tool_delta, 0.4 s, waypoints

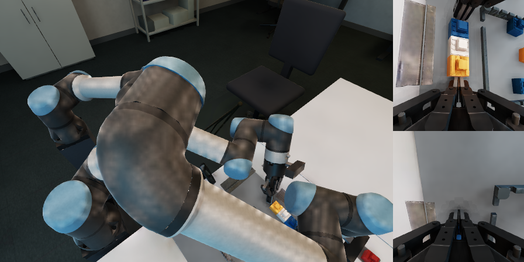R 342 685 155, -8 99 11, -79 1 -61, 1. L 267 689 259, -1 84 -54, -73 -38 -57, 1. Camera 712, 0 77 64, 100 0 0

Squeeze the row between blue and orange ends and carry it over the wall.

R506499490500499500540 L495504486500500500540
